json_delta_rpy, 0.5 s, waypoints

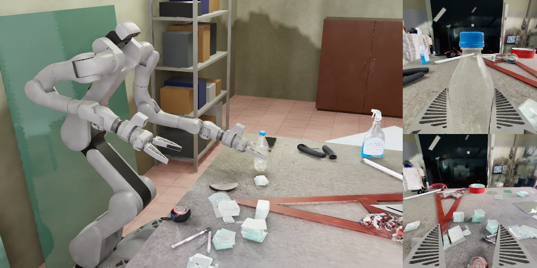R 339 -254 266, 93 0 -36, 0 -100 -1, 119. L 612 303 88, 96 -4 -26, -4 -100 0, 94. Camera 970 -1670 916, -32 88 -34, 94 34 0

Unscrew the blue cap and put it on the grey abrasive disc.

{"right": {"position": {"x": 25.5, "y": 11.2, "z": 2.4}, "rotation": {"roll": -2.4, "pitch": 6.6, "yaw": 6.8}, "grip": 0.84}, "left": {"position": {"x": -16.3, "y": -21.3, "z": 30.5}, "rotation": {"roll": 0.1, "pitch": 0.2, "yaw": -2.8}, "grip": 0.72}}
